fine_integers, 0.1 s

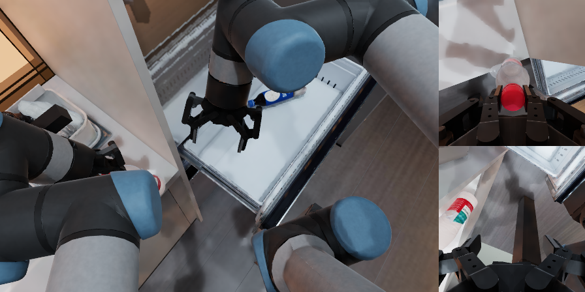R 309 -206 548, -11 40 -91, -88 -46 -10, 85. L 437 -28 529, -5 -26 -96, -28 -92 26, 27. Camera 146 -20 1057, 28 -33 -90, -78 -62 -2
30928,-20642,54802,-24168,14374,4384,8494,43654,-2765,52855,28415,-4195,-132,2747

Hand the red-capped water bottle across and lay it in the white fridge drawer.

30048,-18760,52594,-21006,15753,6050,8495,38011,-1590,53080,26152,-2572,-190,32
